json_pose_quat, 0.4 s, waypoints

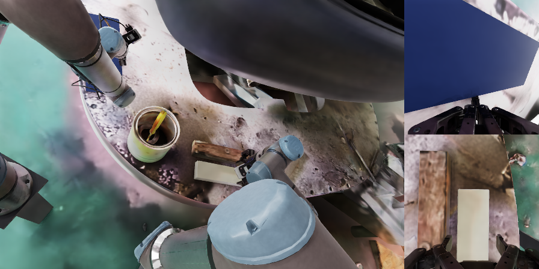R 445 -332 66, 0 0 -100, -92 -40 0, 81. L 667 358 15, 60 15 -78, 55 64 54, 0. Camera -5 -4 847, 54 -13 -83, 41 -82 39
{"right": {"position": [0.445, -0.332, 0.066], "rotation": [0.000, -0.836, 0.549, -0.001], "gripper": 0.081}, "left": {"position": [0.667, 0.358, 0.015], "rotation": [0.261, 0.376, 0.867, 0.199], "gripper": 0.000}}

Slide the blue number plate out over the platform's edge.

{"left": {"position": [0.655, 0.376, 0.017], "rotation": [0.263, 0.375, 0.866, 0.199]}}
